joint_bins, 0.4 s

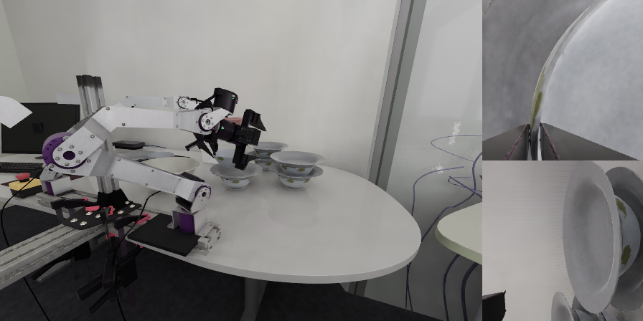R joints -25 31 25 -13 1 90, 242 -405 231, 85 -40 -35, -32 14 -94, 89. L joints -54 141 139 -62 1 -89, 334 -178 148, 25 -37 -89, 52 -73 45, 5. Camera -372 -583 348, 90 36 -27, 37 -93 0

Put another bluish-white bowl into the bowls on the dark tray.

128 128 128 128 128 128 255 128 128 129 127 128 129 0
